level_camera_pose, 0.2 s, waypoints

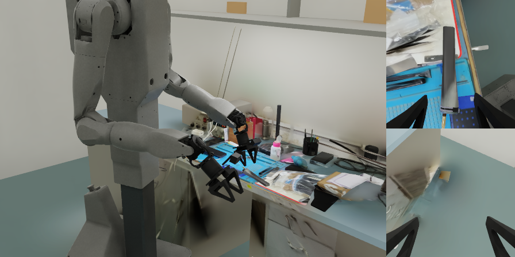R 142 653 1148, 67 62 -41, -43 -13 -90, 89. L 272 801 1718, 26 88 -40, -83 -1 -55, 60. Base. Camera 879, 0 34 94, 100 0 0
R536663537567562459457487410089 L568700680526588460417499445060 B500500500

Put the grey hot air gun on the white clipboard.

L573707676529587459418501443060
